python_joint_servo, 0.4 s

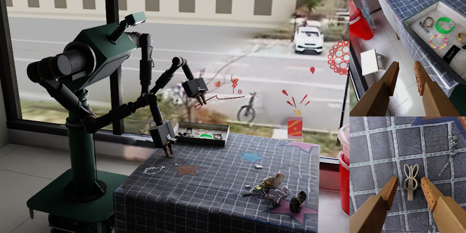R joints 152 -127 54 74 -34 -96 -135, 394 -80 19, 35 -5 -94, -13 -99 0, 31. L joints -135 -93 87 -142 -19 104 23, 416 415 127, 56 -31 -77, -50 -87 -1, 20. Camera 1005 -1675 832, -32 88 -34, 94 34 0
right.servo_j([2.661, -2.224, 0.947, 1.291, -0.599, -1.670, -2.360])
right.gripper.move(0.031)
left.servo_j([-2.348, -1.615, 1.519, -2.470, -0.325, 1.821, 0.409])
left.gripper.move(0.020)

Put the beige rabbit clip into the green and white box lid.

right.servo_j([2.656, -2.232, 0.961, 1.287, -0.614, -1.658, -2.370])
right.gripper.move(0.000)
left.servo_j([-2.351, -1.615, 1.524, -2.469, -0.327, 1.828, 0.407])
